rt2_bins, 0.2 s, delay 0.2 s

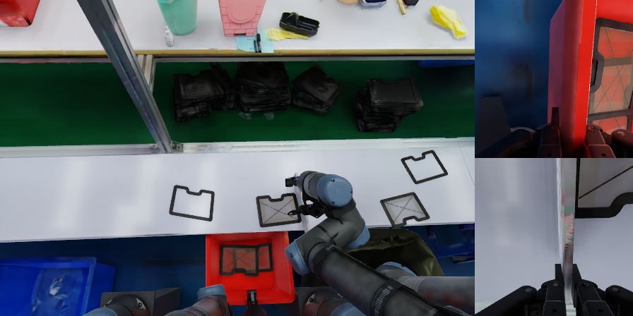R 431 -253 54, 39 3 -92, -8 100 0, 8. L 50 -81 -84, 42 3 -91, 90 6 42, 15. Camera 146 5 941, 38 -5 -92, -2 -100 4

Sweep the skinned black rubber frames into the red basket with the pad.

0 127 137 128 128 128 136 255 128 128 128 128 128 128 255
